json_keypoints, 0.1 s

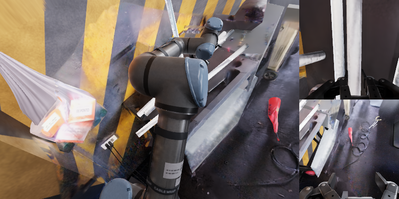R 376 -311 396, 46 -2 -89, 1 -100 3, 88. L 810 288 53, 9 33 -94, -25 -91 -34, 31. Camera 72 8 736, 44 48 -76, 49 -84 -24
{"right": {"points": [320.8, -309.0, 502.4, 375.7, -257.4, 394.6, 377.0, -365.0, 397.5]}, "left": {"points": [799.2, 248.9, 165.7, 803.5, 265.3, 44.2, 816.5, 311.4, 61.5]}}

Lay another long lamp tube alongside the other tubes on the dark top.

{"left": {"points": [773.7, 255.9, 162.4, 781.5, 286.3, 46.2, 786.4, 304.6, 53.0]}}
